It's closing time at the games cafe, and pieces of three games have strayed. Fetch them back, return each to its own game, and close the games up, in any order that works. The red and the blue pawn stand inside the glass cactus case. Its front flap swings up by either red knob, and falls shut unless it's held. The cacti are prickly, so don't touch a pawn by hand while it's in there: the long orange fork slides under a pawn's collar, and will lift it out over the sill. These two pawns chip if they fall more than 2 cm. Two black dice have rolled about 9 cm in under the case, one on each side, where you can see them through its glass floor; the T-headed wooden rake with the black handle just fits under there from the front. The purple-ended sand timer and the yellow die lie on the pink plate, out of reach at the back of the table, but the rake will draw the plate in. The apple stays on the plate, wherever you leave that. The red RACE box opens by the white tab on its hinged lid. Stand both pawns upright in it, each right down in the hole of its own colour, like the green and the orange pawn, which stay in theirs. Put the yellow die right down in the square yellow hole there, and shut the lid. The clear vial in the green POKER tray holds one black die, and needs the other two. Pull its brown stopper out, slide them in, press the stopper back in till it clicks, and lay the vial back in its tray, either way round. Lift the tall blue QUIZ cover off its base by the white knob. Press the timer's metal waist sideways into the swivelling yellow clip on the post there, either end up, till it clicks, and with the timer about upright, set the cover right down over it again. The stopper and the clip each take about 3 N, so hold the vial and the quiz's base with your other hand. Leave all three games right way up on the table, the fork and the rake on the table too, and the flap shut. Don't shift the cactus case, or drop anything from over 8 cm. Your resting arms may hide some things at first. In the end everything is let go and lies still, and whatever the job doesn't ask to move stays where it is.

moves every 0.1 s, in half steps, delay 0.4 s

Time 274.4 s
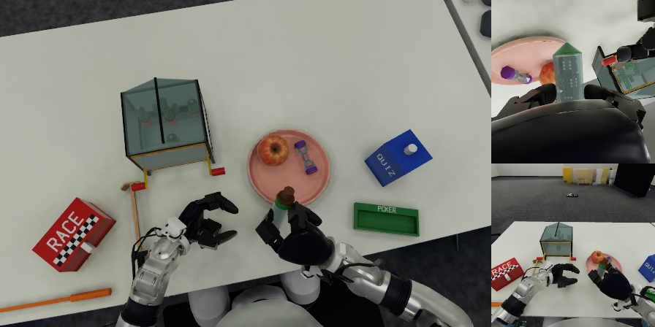C574 R517660271468556576408464488033e582646222 L492666267600495496505525597038e447658207

R547506507474534515490 L438478494522510541500
R548508508474534515490 L438478494522508541500
R551508508475534514490 L438478494522508541500
R554508508475534514490 L436478493522508541500
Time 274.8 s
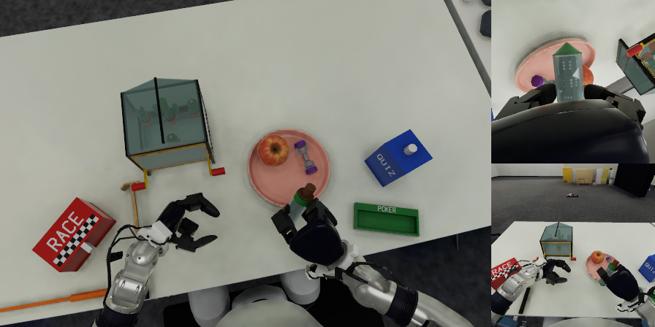C574 R525662272478566572412456514033e584645218 L482664265598520491506515599038e440651205

R555506506475534514490 L435478494522508541500
R560506507475534514490 L454482498517504527500
R561506508475534514490 L474488501511500513500
R568506508475534514490 L485494504504498505500
